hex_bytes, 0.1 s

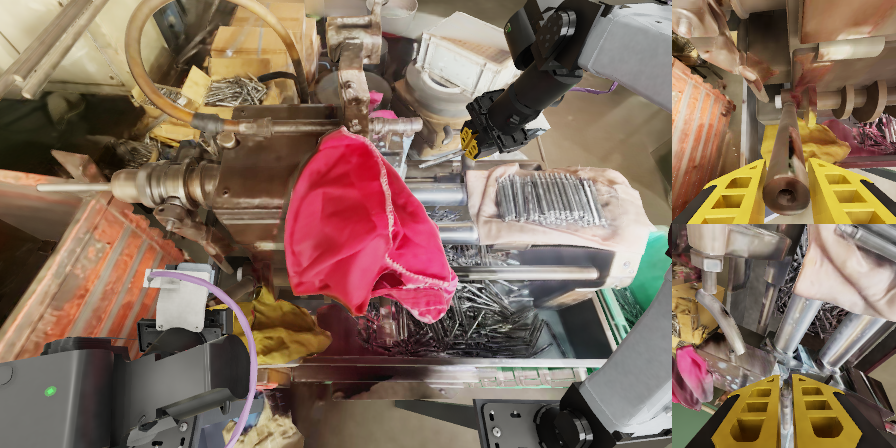R 238 424 382, -20 97 17, 34 23 -91, 4. L -189 456 103, -2 75 67, 100 7 -4, 26. Camera 539, -1 88 48, 100 1 0

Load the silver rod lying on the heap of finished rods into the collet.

7B37F584C7EE7D17EBFEB800800800800800800FFF
